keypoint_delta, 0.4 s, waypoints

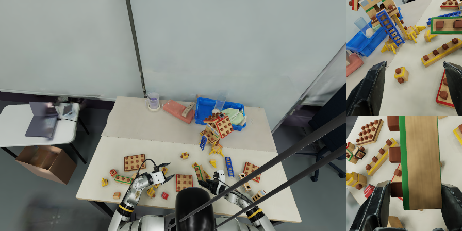R 181 912 338, -71 46 53, 69 61 40, 43. L 13 836 368, 85 16 50, 38 46 -80, 53. Camera 1016, 2 75 66, 100 -3 0

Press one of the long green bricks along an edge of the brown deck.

R474505524503492494437443463 L516508514504504485509495493
